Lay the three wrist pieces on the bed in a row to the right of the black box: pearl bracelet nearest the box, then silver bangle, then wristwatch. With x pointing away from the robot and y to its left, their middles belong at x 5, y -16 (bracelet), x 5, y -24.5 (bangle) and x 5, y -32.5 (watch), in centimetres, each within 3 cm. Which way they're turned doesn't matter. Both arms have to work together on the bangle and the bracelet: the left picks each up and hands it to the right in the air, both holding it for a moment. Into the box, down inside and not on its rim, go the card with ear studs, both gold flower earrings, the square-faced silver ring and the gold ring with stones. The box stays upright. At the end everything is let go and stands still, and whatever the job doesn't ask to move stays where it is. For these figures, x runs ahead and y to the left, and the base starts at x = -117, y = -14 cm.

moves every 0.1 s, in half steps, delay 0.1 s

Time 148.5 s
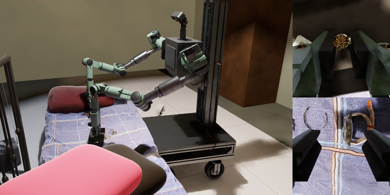C520 R391684709500599483465515592045e448629767 L417707626500600500512500599022e485621590 E500547

hold
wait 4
L500490500
L500480500
L500476500
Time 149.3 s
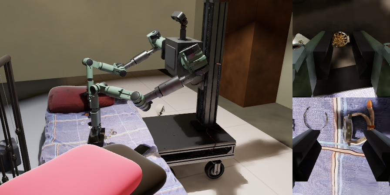C520 R391684709500599483465515592045e448629767 L417706626500600500513500599022e485621590 E500547

L500476500
L500476500
L500476500
L498478500500500500511
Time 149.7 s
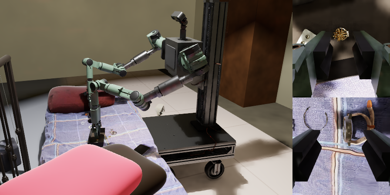C520 R391684709500599483465515592045e448629767 L417700626500600499513501599022e484620588 E500547

L498478500500500500511e491486486
L500476500500500500508e491486484
L500476498
L500488500
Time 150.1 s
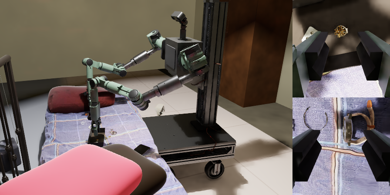C520 R391684709500599483465515592045e448629767 L417695626500600500513500599031e483617586 E500547

hold
hold
hold
L502502502500496500500e502504498
L510502508500490500500e506510499
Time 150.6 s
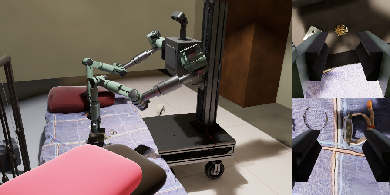C520 R391684709500599483465515592045e448629767 L417694626500600499511501599031e483617586 E500547

L523504515500482500500e510518500
L532506522500474500500e514524503
L537506527500470500500e517526508
L540506530500466500500e518528510
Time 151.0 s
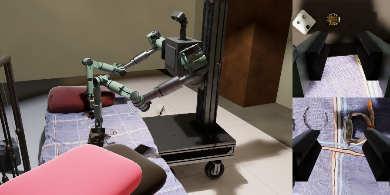C520 R391684709500599483465515592045e448629767 L422694630500600500495500600031e485620586 E500547

L542506530500462500500e518528510
L543504528500464500500e519526508
L540500523500468500500e517524508
L532500520500470500500e515520507
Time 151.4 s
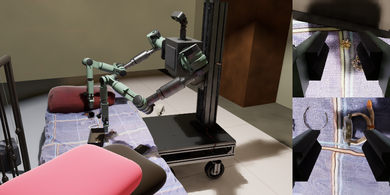C520 R391684709500599483465515592045e448629767 L432695637500600499464500593031e489626588 E500547

L523500515500476500500e513516507
L512500509500488500500e507510504
L505500503e504504501
hold
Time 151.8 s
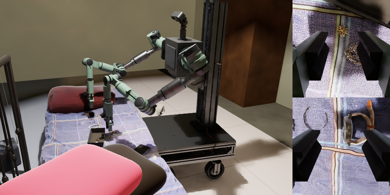C520 R391684709500599483465515592045e448629767 L435695639500600499453500589031e491629589 E500547

hold
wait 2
L498520500503506497500e504504501
L498558500506516493500e507510506
L500564500504514493500e508510508
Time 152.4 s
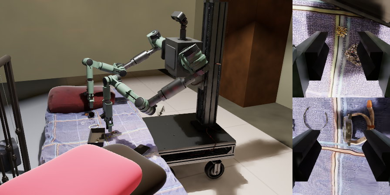C520 R391684709500599483465515592045e448629767 L435700639502600501459500591031e491630590 E500547

L502532500501506496500e503504507
L502506502
hold
hold
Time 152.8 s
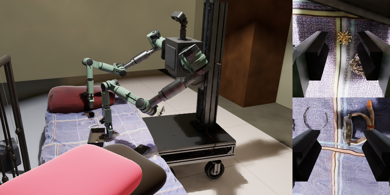C520 R391684709500599483465515592045e448629767 L435705638504600501461500592031e492631591 E500547

hold
L500512502500500500496
L499524504
L500518502
L502510500
L500508500e494494488
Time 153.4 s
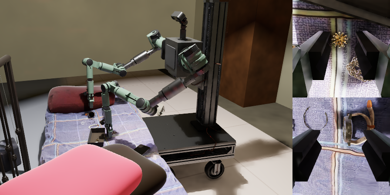C520 R391684709500599483465515592045e448629767 L435708640504600502461500592027e492631591 E500547

L500508500e493492486
L500506498
L500504500500500500495
L500502500500500500495
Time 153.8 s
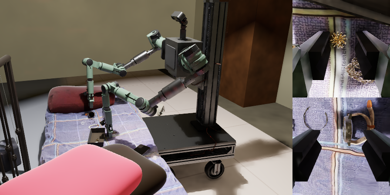C520 R391684709500599483465515592045e448629767 L435709640504600502462500593026e492630590 E500547

L500502500500498500495
L500502498500498500495
L500500498500500500495
L500500500500500500495
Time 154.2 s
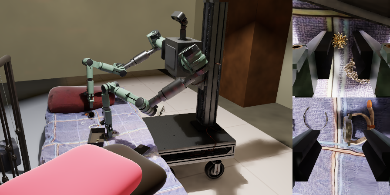C520 R391684709500599483465515592045e448629767 L435708640504600502462499592019e492630590 E500547

L500502500500500500495
L500502500500500500495
L500502500500500500495
L500502500500500500495
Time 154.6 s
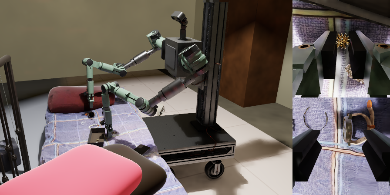C520 R391684709500599483465515592045e448629767 L435708640504600502461500592012e492630590 E500547

L500502500500500500495
L500502500500500500495
L498500500500500500495
L498500500500500500495
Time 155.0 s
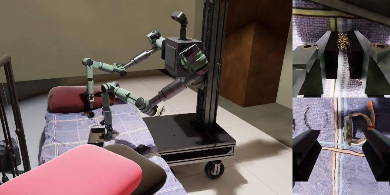C520 R391684709500599483465515592045e448629767 L435708640504600502461500592009e492630590 E500547

L500496500500500500509
L500490500
L500484500
L500480500
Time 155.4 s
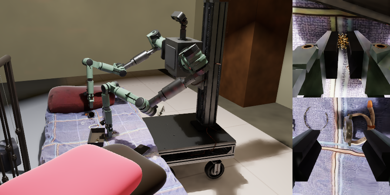C520 R391684709500599483465515592045e448629767 L436708640505600502462500592009e492629590 E500547

L500478500e489486483
L500478500e487484483
L498478498
L498478500
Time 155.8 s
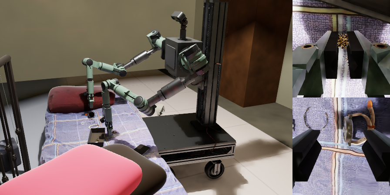C520 R391684709500599483465515592045e448629767 L436702639504600502462500592009e490627588 E500547

L498478500
L500478500
L500478500
L500478500
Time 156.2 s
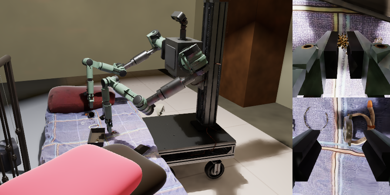C520 R391684709500599483465515592045e448629767 L436698639504600502462500592009e489626587 E500547

L500488500e492490488
Le496492491
hold
hold
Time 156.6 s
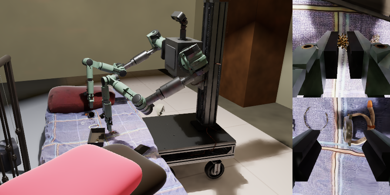C520 R391684709500599483465515592045e448629767 L436696639505600502461500592009e487624586 E500547

hold
L484500496500492502500e497498503
L450496493499470504500e490486518
L423494489497448505500e482474535
L415494485497442505500e478468544
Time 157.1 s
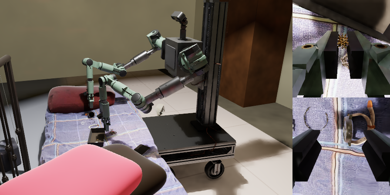C520 R391684709500599483465515592045e448629767 L429696638503600501447500585009e486622588 E500547

L431498480497448503500e481470541
L458498488498466502500e488478528
L484498496498488500500e495490513
hold
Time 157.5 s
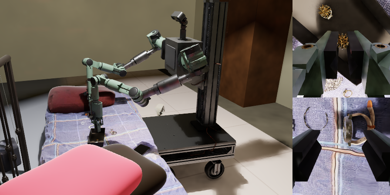C520 R391684709500599483465515592045e448629767 L416695635500600500423501563009e483616595 E500547

hold
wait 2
L500510500
L500520500
L500524500
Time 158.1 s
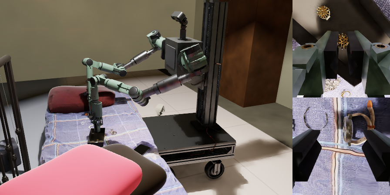C520 R391684709500599483465515592045e448629767 L416696635500600500422500563009e482616596 E500547

L500524500
L500524500
L500524500e500500492
L502522500e500500490
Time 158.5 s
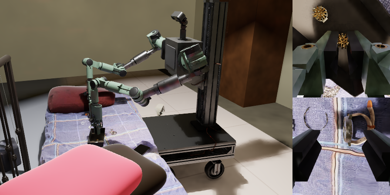C520 R391684709500599483465515592045e448629767 L416701635500600500423500563009e483617597 E500547

L502522500
L500522500
L500520498
L500510500500500500514
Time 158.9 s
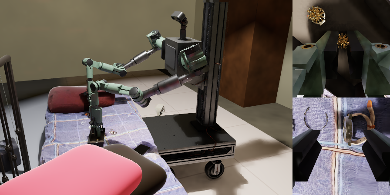C520 R391684709500599483465515592045e448629767 L416705635500600500422500563009e483617597 E500547

L500504500500500500510
L500502500500500500506
hold
hold
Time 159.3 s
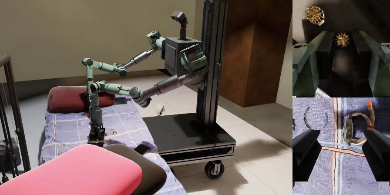C520 R391684709500599483465515592045e448629767 L416706635500600500422500563019e483617598 E500547

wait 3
L500488500
L500478500
L502476502
L500476498e492488480
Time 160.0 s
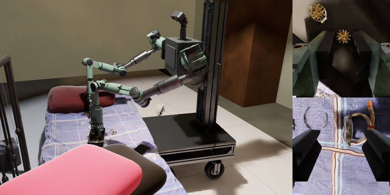C520 R391684709500599483465515592045e448629767 L416704635501600500423501563019e483617597 E500547

L498476498e490486479
L498476498
L500478500500500500514
L500480500500500500514
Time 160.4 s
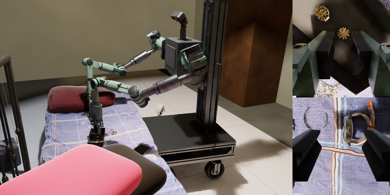C520 R391684709500599483465515592045e448629767 L416699635500600499423501563020e481614594 E500547

L500480500500500500510
L500480500
L498488500
Le496494489
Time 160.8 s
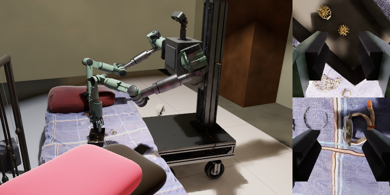C520 R391684709500599483465515592045e448629767 L416694635500600499423501563031e481613593 E500547

Le498496489
hold
hold
hold
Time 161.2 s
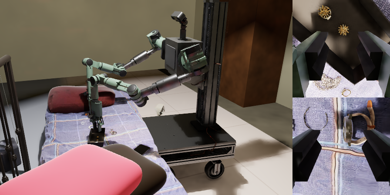C520 R391684709500599483465515592045e448629767 L416694635501600499423501563031e480612593 E500547

L502500502500498500500e503504497
L508502512500492500500e504506501
L516504522500486500500e505510505
L520504531500480500500e506512510
L526506539500474500500e509514516
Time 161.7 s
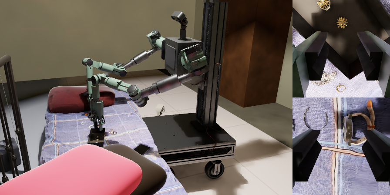C520 R391684709500599483465515592045e448629767 L418694638500600500417500556031e481613594 E500547

L533506546500470500500e510516519
L534506549500468500500e509516523
L536504549500468500500e511516523
L538502550500466500500e511514525
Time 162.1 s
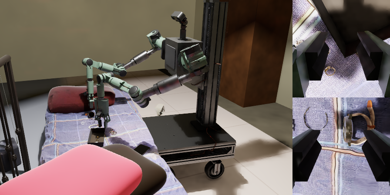C520 R391684709500599483465515592045e448629767 L425695648500600500406500534031e483616598 E500547

L536504547500468500500e511514525
L535502545500470500500e511512523
L532500540500472500500e510510521
L525500532500478500500e509508516
